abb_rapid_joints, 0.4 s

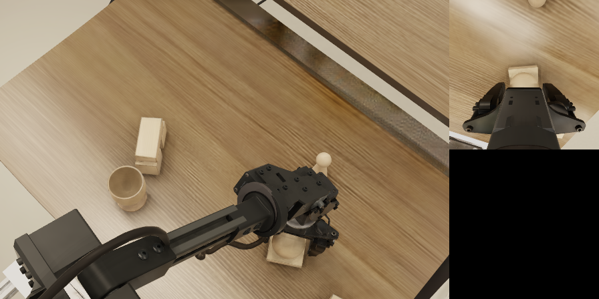R joints -10 11 22 1 56 -37, 297 -55 46, 0 0 -100, 43 -90 0, 50. Camera 85 -139 748, 32 29 -90, 67 -74 0
MoveAbsJ [-9.6,11.4,22.3,1.2,56.4,-36.6], vmax, fine, tool0;
g_MoveTo 49.8;

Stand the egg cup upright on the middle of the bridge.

MoveAbsJ [-6.0,5.7,20.8,1.1,64.3,-35.5], vmax, fine, tool0;
g_MoveTo 42.9;
